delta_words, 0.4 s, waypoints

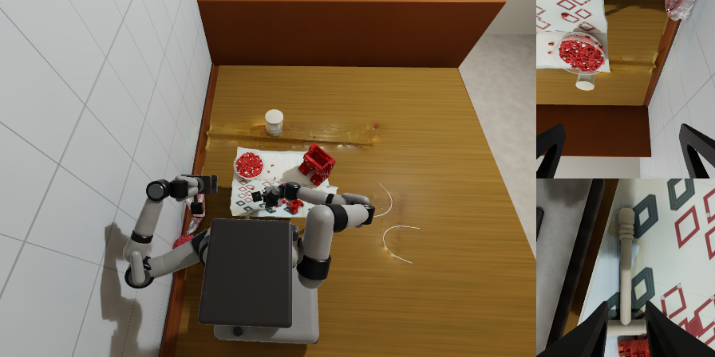R -31 1253 503, -41 91 -9, -24 -1 97, 30. L -273 964 483, 2 83 55, -100 1 2, 90. Camera 1315, -2 89 46, 100 2 0

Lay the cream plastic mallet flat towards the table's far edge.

R left 14 down 43 near 3 tipnear 1 cw 1 tipleft 1 open 1 L close 1
